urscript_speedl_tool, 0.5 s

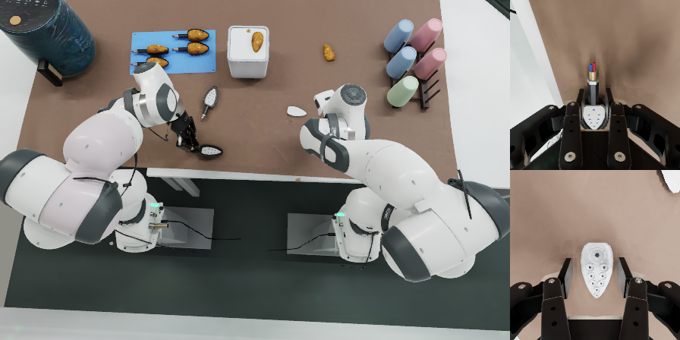R 236 1124 410, -8 100 2, 38 1 92, 50. L -211 1121 369, 27 88 -39, 11 37 92, 30. Camera 1145, 0 97 24, 100 0 0

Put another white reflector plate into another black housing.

speedl(in_tool([0.000, 0.001, 0.002, 0.00, 0.00, 0.00]), a=5) # right
rq_move(109) # right
speedl(in_tool([0.001, 0.001, -0.001, 0.00, 0.00, 0.00]), a=5) # left
rq_move(168) # left
